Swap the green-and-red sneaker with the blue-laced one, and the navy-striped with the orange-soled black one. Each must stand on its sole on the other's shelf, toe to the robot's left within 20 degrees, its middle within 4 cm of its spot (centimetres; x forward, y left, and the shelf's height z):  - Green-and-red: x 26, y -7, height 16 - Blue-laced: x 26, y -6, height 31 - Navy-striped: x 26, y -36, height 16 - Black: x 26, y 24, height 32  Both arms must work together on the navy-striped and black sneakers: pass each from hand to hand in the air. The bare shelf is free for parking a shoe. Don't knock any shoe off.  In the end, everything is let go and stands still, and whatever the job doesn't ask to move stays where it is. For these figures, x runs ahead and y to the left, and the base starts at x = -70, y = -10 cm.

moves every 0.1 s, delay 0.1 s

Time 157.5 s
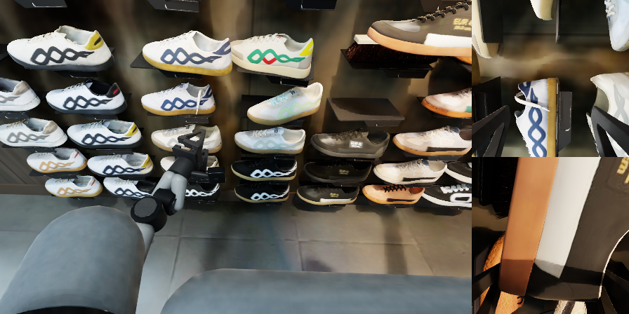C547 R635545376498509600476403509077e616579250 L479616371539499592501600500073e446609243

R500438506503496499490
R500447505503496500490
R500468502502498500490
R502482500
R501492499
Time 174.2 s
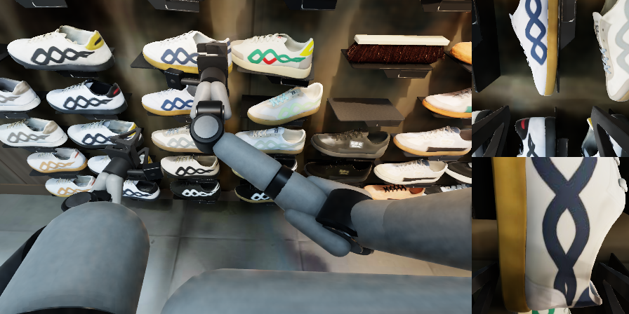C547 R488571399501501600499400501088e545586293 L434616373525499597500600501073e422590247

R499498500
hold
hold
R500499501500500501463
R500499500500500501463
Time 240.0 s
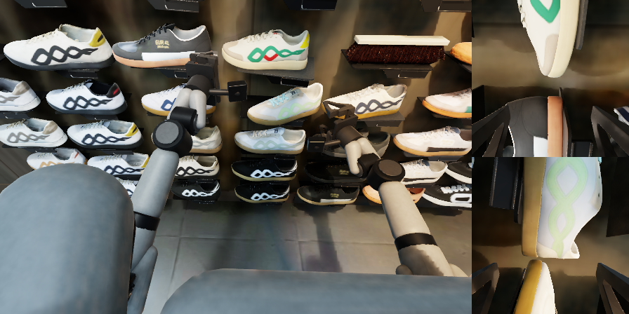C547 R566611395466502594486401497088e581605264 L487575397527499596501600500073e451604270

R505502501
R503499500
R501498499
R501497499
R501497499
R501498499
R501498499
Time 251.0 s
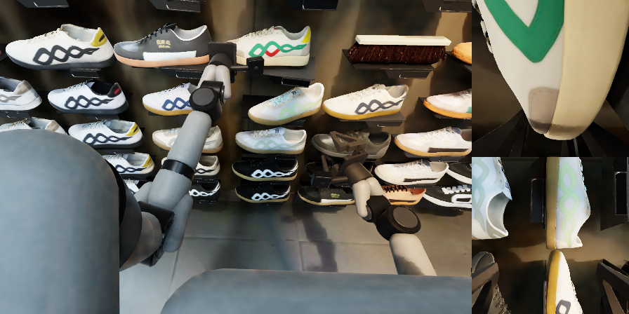C547 R565617368466501594499400500088e578612238 L496573422519502598502600497037e465593291

L500492500
L500494500
L500496500
L500498500
hold
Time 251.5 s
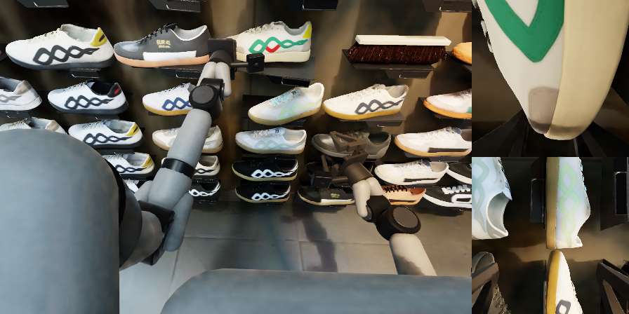C547 R565617368466501594499400500088e577612238 L496571422518501598503600499037e465593291

hold
R493499492500502498500 L500499488
R486498484499504495500 L500499476
R479499476498506492500 L501504467
R476501472498507491500 L501513465497500502490
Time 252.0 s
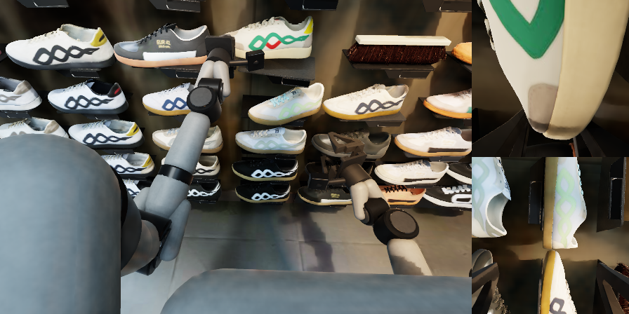C547 R562616365470502595494400501088e575613233 L495567416518498598505600501037e463596287

R481501477499506493500 L500513471497500502490
R482501477498507494500 L500510472497500502490
R481500475498508492500 L501507468
R479497476499506493500 L502506470
R485502480498506494500 L501510470
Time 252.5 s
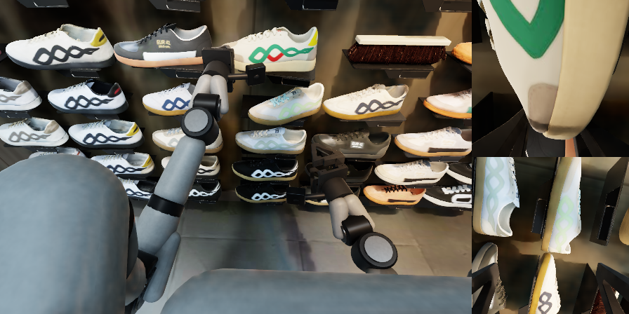C547 R550615353481508598480402504088e567613219 L495568400518499598504600500037e458603275

R487500482499506494500e501493483 L501511466
R488497485500504496500e507493488 L502509469
R495501492499501496500 L503524478498501501490
R499502497 L502536484499502501490
L504540485
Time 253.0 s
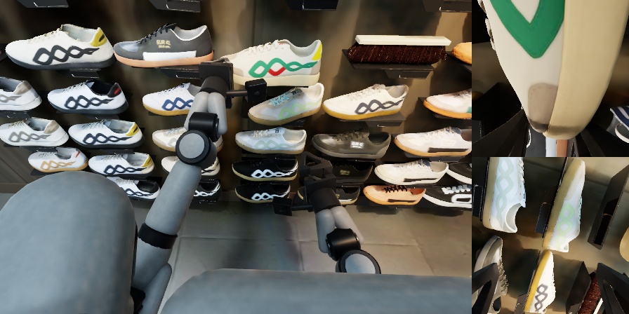C547 R545615347488511599473404507088e566611213 L494572387518498598504600501037e455607264

Re516497504 L505542488498503500490
Re520496505 L505542490499503500490e494501484
R498500500 L505543491499503501490e494500486
L506545491498503501490
L506545492498503500490
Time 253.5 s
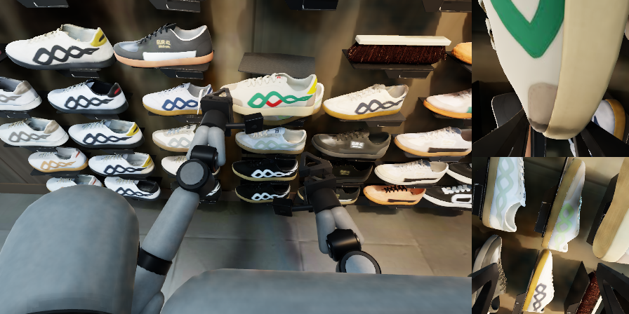C547 R545615346488511599472404507088e571610213 L494589382521497598504600502037e453609256

Re518496506 L506542491499503500490
Re521495507 L506542491499503500490
L506539491499503500490
L506535492498503500490
L506528493499503500490
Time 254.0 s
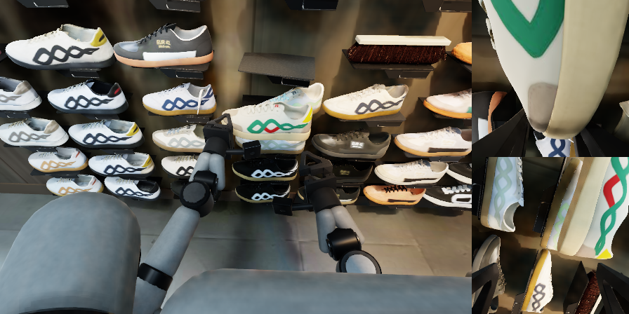C547 R545614347488510599472404507088e575609215 L495606379524496597505600503036e454611251

Re518495507 L506518495
Re520494508 L505517495
L506516495
L506518495
L506516495
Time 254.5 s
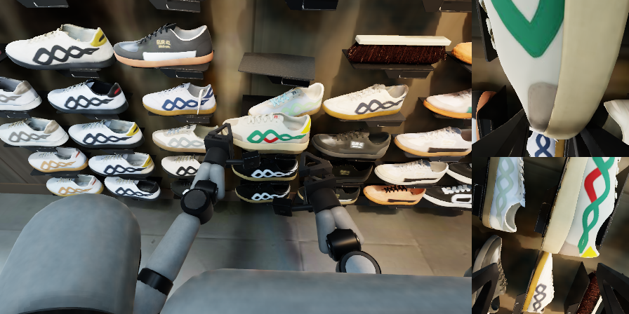C547 R545615346488511599472404507088e579608216 L495612378525495597505600504036e454611251

Re515495508 L505514495499503500490
Re518494509 L505513496
L504514496
L503513496e507502496
L504510496e507502496
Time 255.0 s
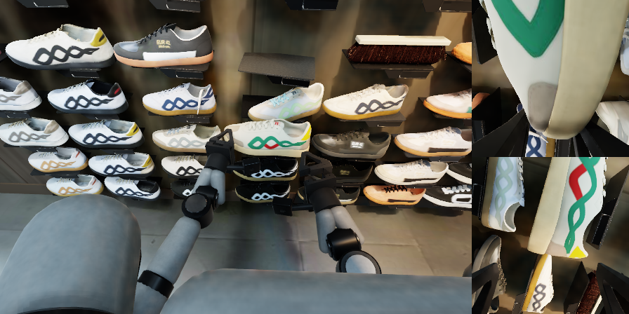C547 R545614347488510599472404507088e583607218 L496616377527495596505600504036e454611250

Re508497504 L503508497
Re508497504 L503507498
L503506498
L503506498
L502504498
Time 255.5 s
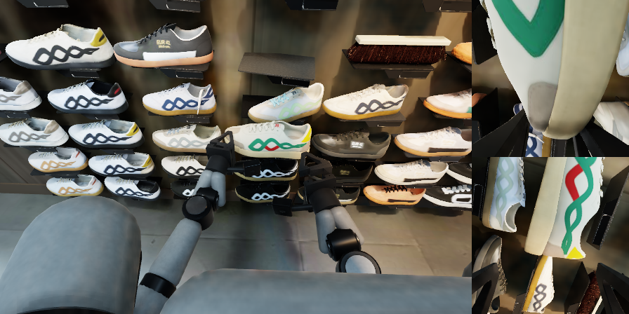C547 R545615346488511599472404507088e584606219 L497618377527496596506600503036e456612249

L502503499
L501502499
hold
hold
hold
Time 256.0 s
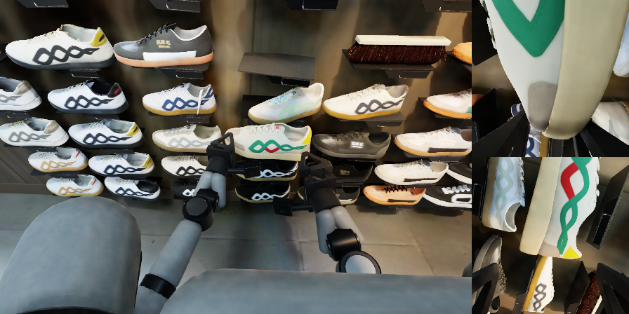C547 R545615346489511599472404507088e585606220 L497619376527496596505600502036e456612249

R499499512497499501500
R498498523494499501500
R496496529497499500500
R495495526
R495501521
R497499513e501500515
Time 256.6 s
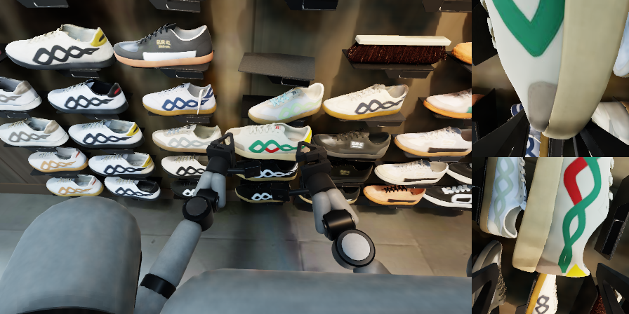C547 R544616357488516598473405512088e585608228 L497619376527496596505600502036e456612249

R497498511e503499514
R498497511
R499500511
R498498509
R497498508
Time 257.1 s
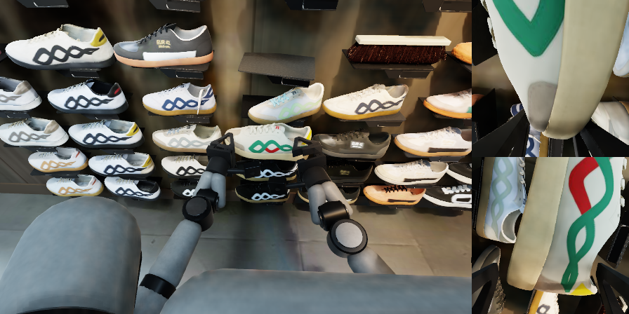C547 R544617362488516598473405512088e585609234 L497619376528496596505600502036e456612249

R497498508
R498498508
R498497506
R498497503
R498498501
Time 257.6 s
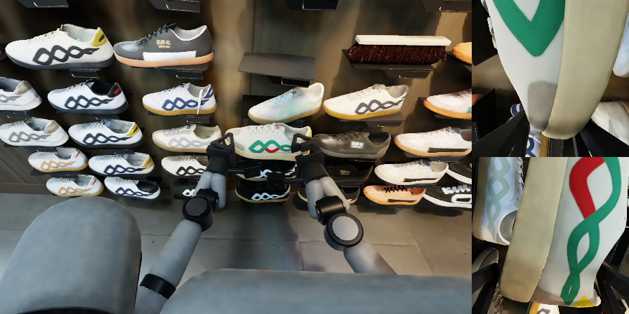C547 R543617365488516598473405512088e584609237 L497619376528496596505600502036e456612249

R498498501
R498498501
R498498500
hold
Re504498502
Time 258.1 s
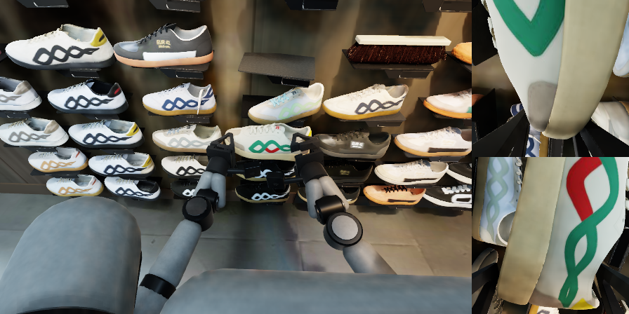C547 R543617365488516598473404512088e583609237 L497619376528496596505600502036e456612249

R499499500500499500467
R501499500500500500467
R503499500500500500480e498501498
R501498500500500500485 L500500501499500500489
R500499500500500500485 L501500501499500500489
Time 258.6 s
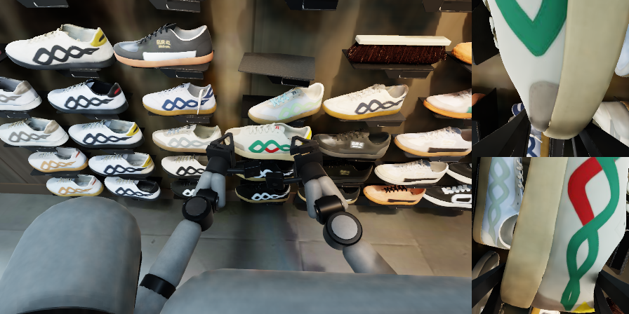C547 R542617365487517598474404513071e584609237 L497618376527496596505600503034e456612249

R500498500500500500485 L500500500500500501489
hold
R500498500
R500498500
R500498500
hold
R500498501
R500498501
hold
L500500500500500500540
L500499500500500500540
R500499500500500500484 L500500500499500499530
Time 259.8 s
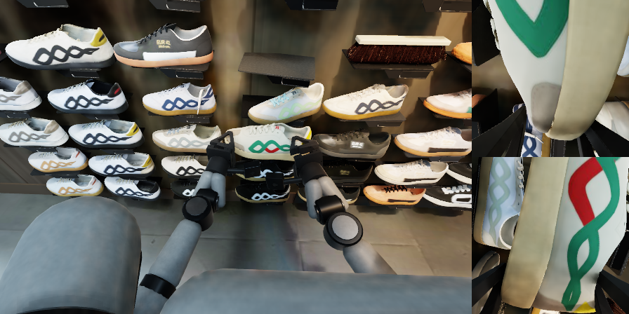C547 R542618365486518597474404514073e583609237 L497618376528495596504600504053e456612249

R501497501501500500484 L500502499499500499510
R501498501501500500484 L500503499
R501497501 L500502500
R500497500
R500498500
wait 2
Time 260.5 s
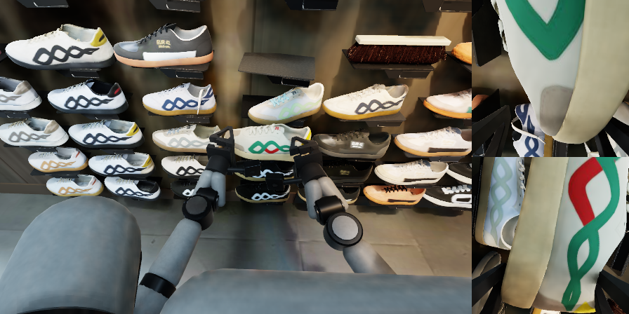C547 R542618365486517597474404513073e583609237 L497617376528495596505600504072e456612249

L500502500
L500503500
L497503495
L495502490
R505495493 L489502479
R510491485 L483501471e494499468
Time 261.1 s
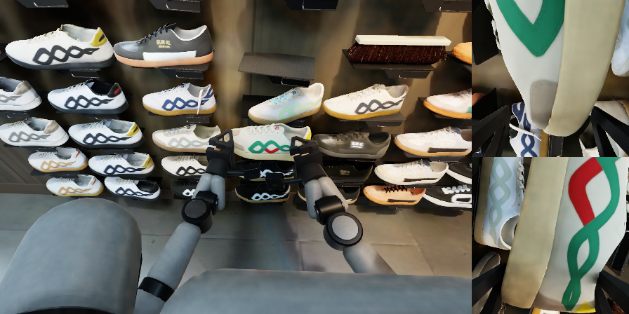C547 R542617365486517598474404513073e584609236 L496619374528496596505600503072e455612247

R509491486 L486502476e498500473
R513489495499498501490e520489497 L500501485500499501500
R522484502499497501490e527485503 L508495492500498501500
R527475506501497498490 L510490494500497501500
R521473507502496499490 L516493506499497501500
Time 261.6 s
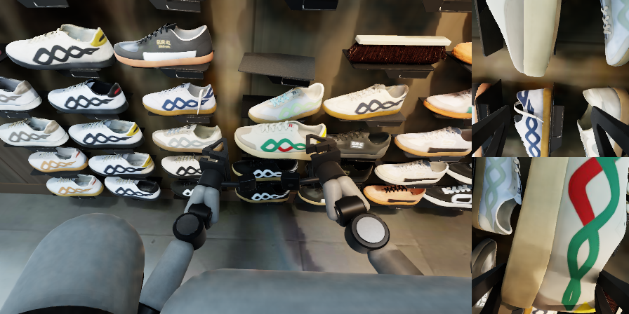C547 R551611362485516598474404512073e592604234 L494618366526496596504600502072e455612239

R519477507500495500490 L524493517499497502500
R523477508500496500490 L527489524500496502500
R522474508501495500490 L525487526501496502500
R521474508501495500490 L527490525500496501500
R522475508501496499490 L526491525499496501500
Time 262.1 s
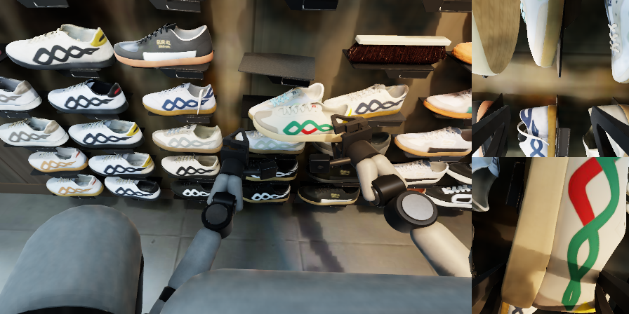C547 R564598366479514597473404508073e602598236 L506615373521499598502600501072e464614246

R523476509501496499490 L523490522500497501500
R524479509500496500490 L519491519500497501500
R525479509500496500490 L517493516500497501500
R524478509500496500490 L510495510
R522479509501497500490e505493508 L503497504
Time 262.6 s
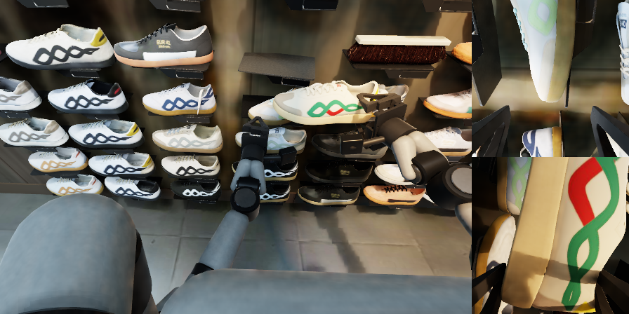C547 R577586370473513595473404505073e608592239 L517612382516500599501600500072e473614255

R519482508501498499490e503495507 L499499501
R515486506500498500490
R510492503
R509493503
R508495503499499500490
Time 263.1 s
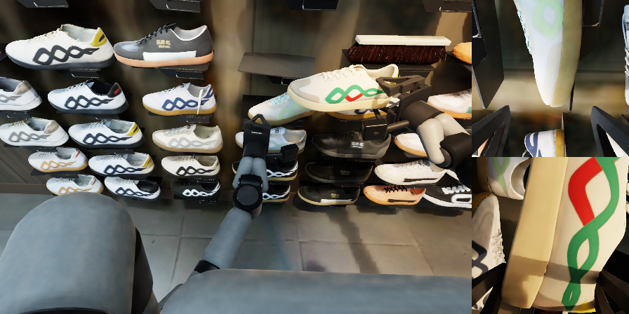C547 R584579373470511595472404502073e611589242 L517611382516499599501600501072e474613256

R509493503
R509494503499499500490
R507496502
R506495502
R507495503500499500490
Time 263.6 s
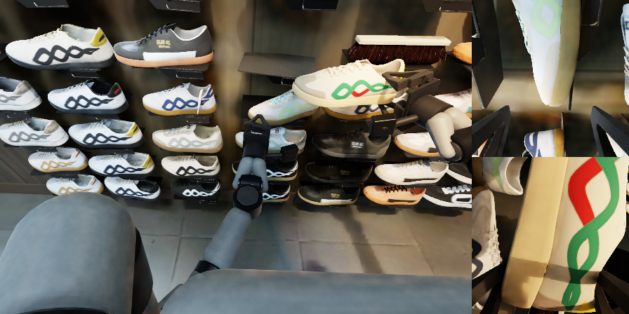C547 R587576374468511594472404502073e612587243 L517612382516499599501600500072e474613256

R507496502
R505497501
R502498500
hold
hold
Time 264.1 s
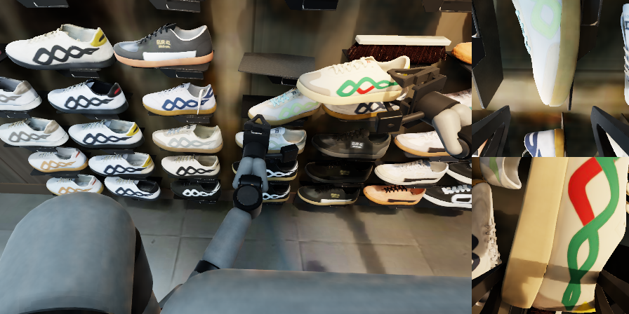C547 R589575375468511594472404502073e613586244 L517612382516499599501600500072e475613257

L500501509
L502502518500499500500
L502499524
L503492522
L501492519
L502494512
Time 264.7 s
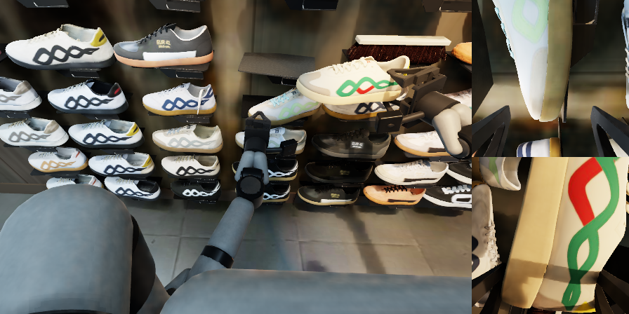C547 R589575375467511594472404502073e613586244 L518614390514501599499600499072e477612263

L502495509
L502496509
L502496509
L501495509
L502495508
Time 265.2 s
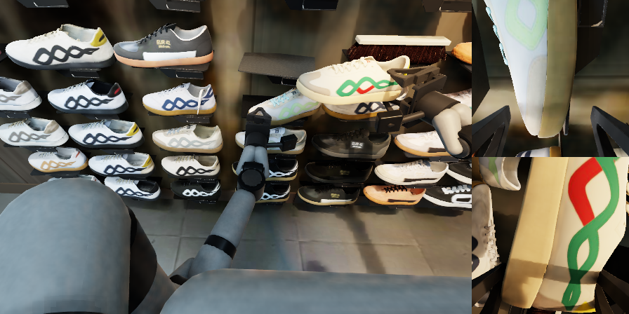C547 R589575375467511594472404502073e613586244 L519614395514501599499600499072e479610267

L501496508
L501495506
L501495504
L501495502
L501496501
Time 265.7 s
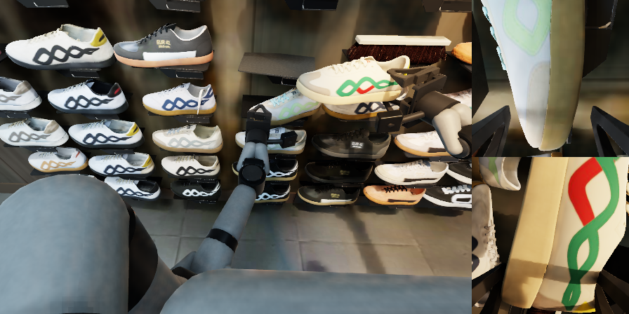C547 R589575375467511594472404502073e613586244 L519614397514501599499600499072e480609270

L500496500
L500496500
L500496501
L500497501
L500497500
L501498500
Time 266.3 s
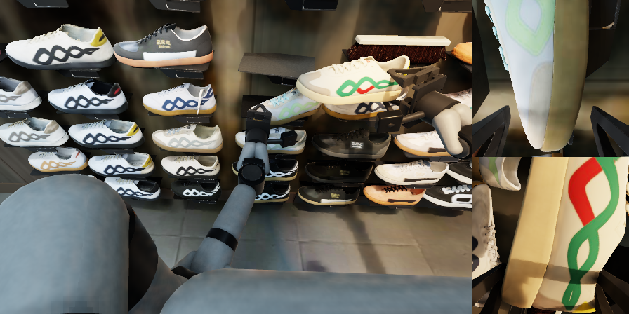C547 R589575375467511594472404502073e613586244 L519613398515500599500600500072e480609270

hold
hold
L500499500500500500460
L500499500500500500460
L500500500500500500463
L500500500499500500482
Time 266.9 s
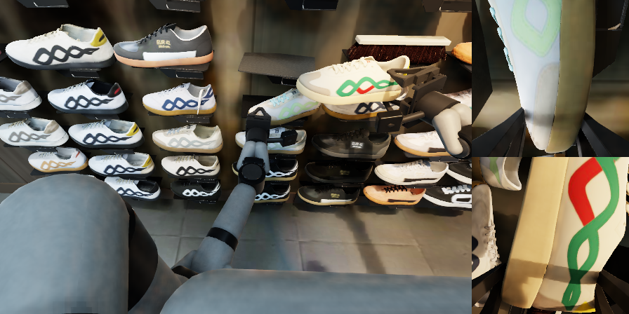C547 R589575375467511594472404502073e613586244 L519613398515500599500600500041e480609270

L500500500499500500482
L500500500500500500482
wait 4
L499492494
L497483488501500498490
L494484476
L493490468
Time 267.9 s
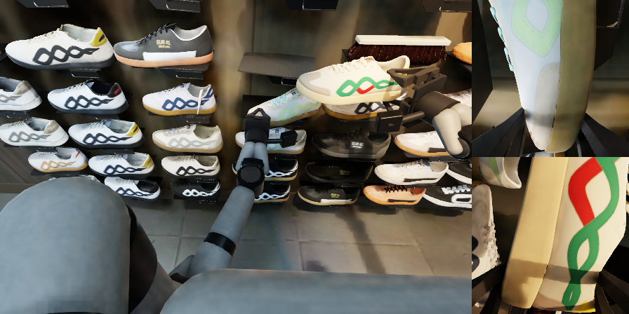C547 R589575375467511594472404502073e613586244 L518611394515501599501600499041e479610267

L495494475
L497497474
L498492469
L499490468
L490493471
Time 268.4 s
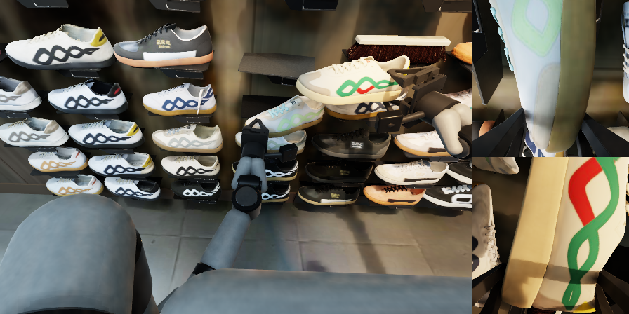C547 R589575375467511594472404502073e613586244 L516611380515501599502600499041e473614253

L479490472
L480486477
R508502499 L474488488
R517505497 L467486495501501500490
R523507496 L461482498
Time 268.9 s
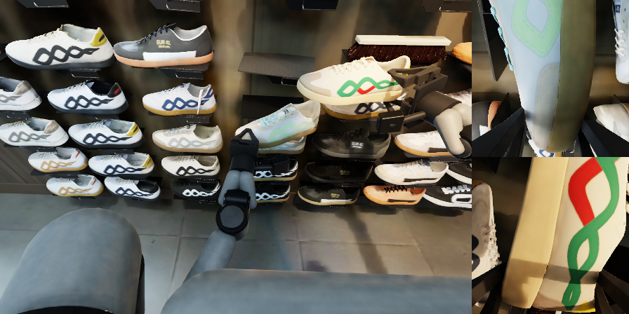C547 R591575374467511594472404502073e613586244 L507609370515502599502600498041e465614242

R513506496 L478484498
R511514496 L480487498e481495497
R513522495 L473486497501502499490e476493495
R520532496 L461481498503501501490
R512525497 L477485499
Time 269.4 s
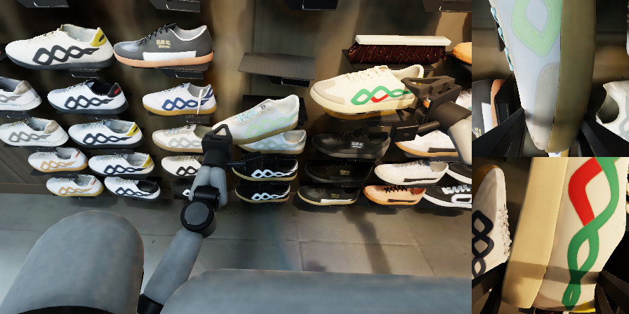C547 R600581372468510594472404501073e613586242 L491605369516502599502600498041e455612240

R496524499500499501490 L483484498
R485527500 L476480497502502499490
R486534502 L464474498502501500490
R494523501e491511501 L480481499
R485511504501501502490e490511503 L492476498502503500490
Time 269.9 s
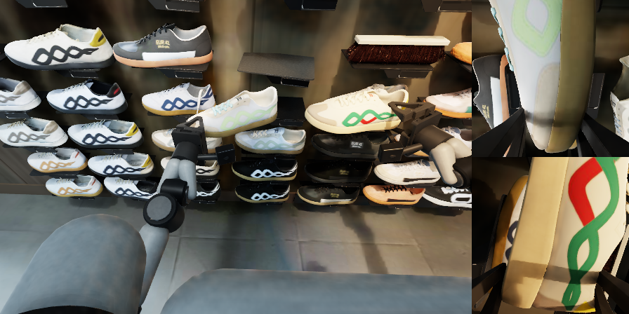C547 R598596372467513594472404503073e611588242 L477599369517501599502600499041e447609237

R472505507 L492467498502503500490
R461510508 L486455499503502501490
R473508504 L493468500503502500490
R476503505 L506470501503502500490
R471500508 L513467502502502500490
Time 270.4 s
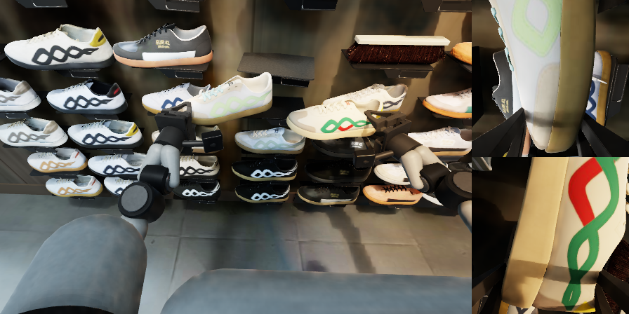C547 R588602375468512594473404503073e607593244 L472589369521501598502600498041e443607238

R458503508 L517455503503503500490
R470501504 L509463503503502500490
R477495506 L517473504
R474496509 L529479505502501500490e526507513
R460502508 L536478507503502499490e524508518
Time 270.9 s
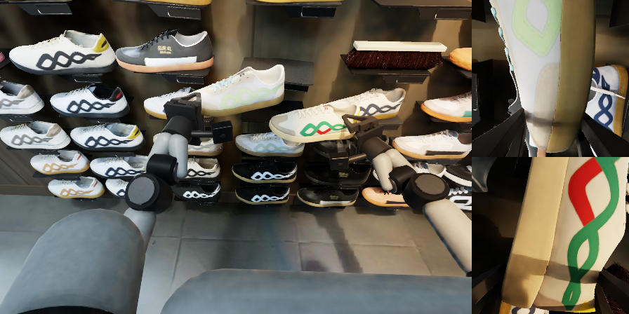C547 R572607383468512594472404503073e600595252 L479581373524502597502600497041e445607245

R471502503 L519480506504500499490
R481500505 L519486507502500499490
R483499506 L523491508
R477501505e487510506 L530490507
R478502502 L520488507503500500490
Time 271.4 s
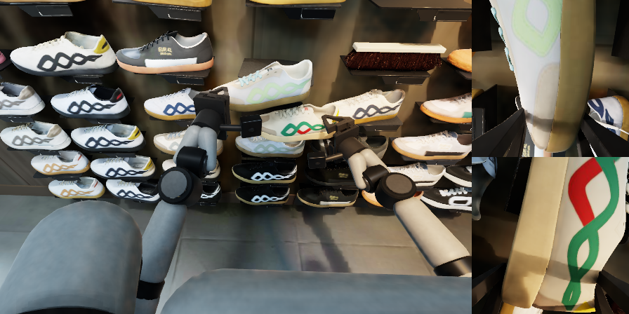C547 R560610386467511594473404502073e595599256 L493578376527502596503600497041e453610250

R488501502 L509489505
R494497501 L508490504
R496496501 L510490503
R496497500 L511491503
R496497500 L507491503e500501509
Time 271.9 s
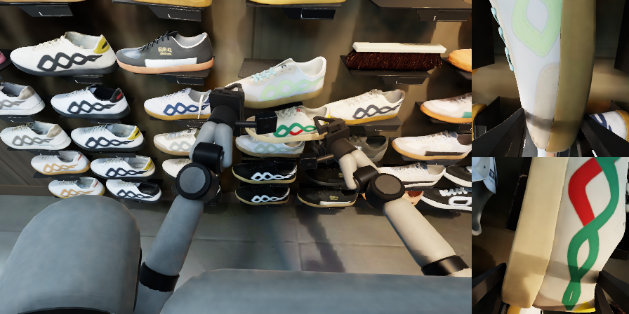C547 R556611386467512594473404503073e592600256 L500577377528501596503600498041e456610254

R496497500 L506491503e499501509
R497497500 L507491503
R498497500 L506492503502500500490
R498498500 L505492503
R498497500 L504491502
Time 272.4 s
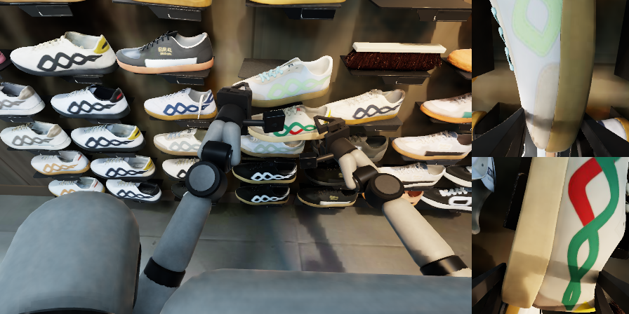C547 R556611386467511594473404502073e591600256 L504577378528501596503600498041e457609256

R499497500 L502491501
R500498500 L499491501
L498492501
L498492501
L498492501
L499493500
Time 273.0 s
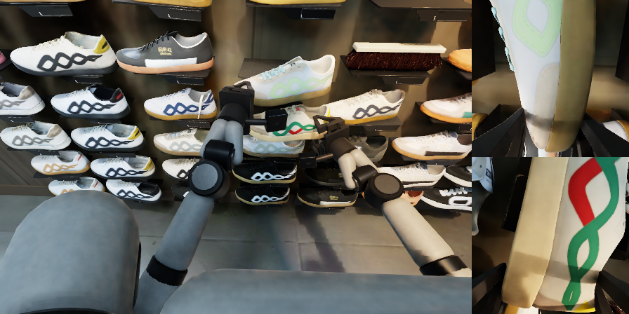C547 R556610386467511594473404502073e591600257 L505576379528500596503600499041e457609257

L499495500
L500496500
L500496500
L500496499
L500497499
